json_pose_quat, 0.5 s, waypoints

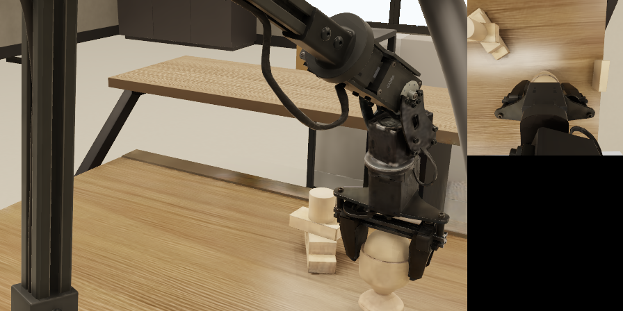R 311 -100 73, 20 0 -98, -7 -100 -1, 48. Camera -192 -234 352, 81 47 -35, 50 -86 0
{"arm": {"position": [0.311, -0.100, 0.073], "rotation": [0.003, -0.995, 0.035, -0.099], "gripper": 0.048}}

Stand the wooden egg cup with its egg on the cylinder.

{"arm": {"position": [0.369, -0.037, 0.151], "rotation": [-0.004, -0.993, 0.031, -0.116], "gripper": 0.003}}
